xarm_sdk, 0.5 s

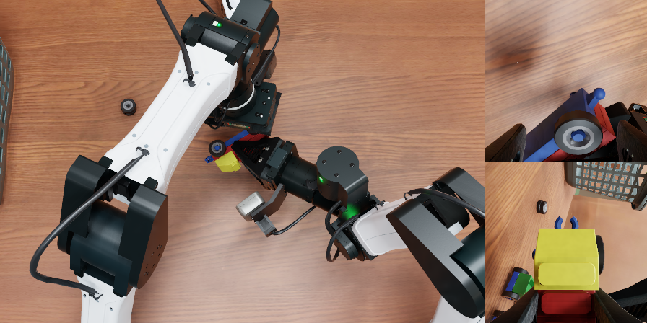R 328 38 110, 54 82 -19, 2 22 98, 31. L 356 23 143, -2 -21 -98, -29 -93 20, 55. Camera 24 60 916, 33 -3 -94, -4 -100 2
right.set_servo_cartesian([328.0, 37.6, 110.1, 101.1, 5.9, 147.5])
right.set_gripper_position(274)
left.set_servo_cartesian([356.2, 23.2, 143.1, 168.2, -2.3, -16.8])
left.set_gripper_position(481)

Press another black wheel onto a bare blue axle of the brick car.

right.set_servo_cartesian([326.8, 38.7, 113.3, 100.5, 6.3, 148.1])
right.set_gripper_position(0)
left.set_servo_cartesian([355.8, 27.7, 167.9, 168.0, -1.8, -17.1])
left.set_gripper_position(488)
